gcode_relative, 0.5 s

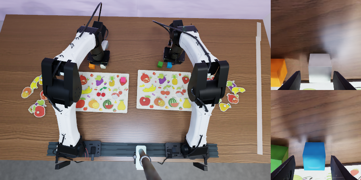R 446 -193 37, -1 0 -100, -14 -99 0, 42. L 430 175 36, -2 1 -100, -9 -100 -1, 41. Camera 60 0 795, 29 -1 -96, 1 -100 1

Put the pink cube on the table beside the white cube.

T1 G91 G1 X-38.1 Y-1.9 Z8.3 A0.0 B0.2 C0.2 S50.4
T2 G91 G1 X-46.1 Y-65.6 Z21.5 A-0.2 B0.0 C8.6 S50.0
